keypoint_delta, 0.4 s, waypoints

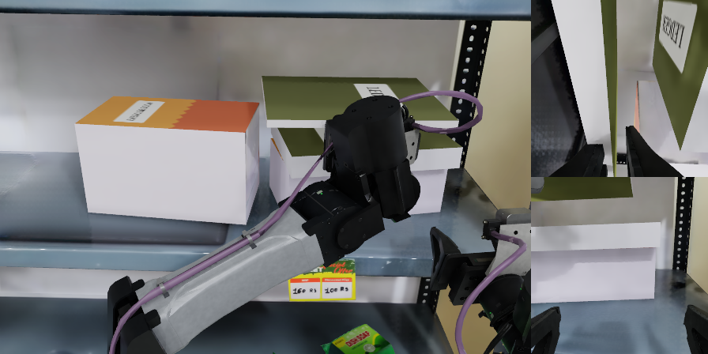R 274 360 607, -15 -25 96, 99 1 15, 80. L 97 239 687, -25 -6 97, 1 100 7, 11. Camera 802, 1 42 91, 100 -1 0

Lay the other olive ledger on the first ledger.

R500500500496500499504500501 L530518510500495499501518502
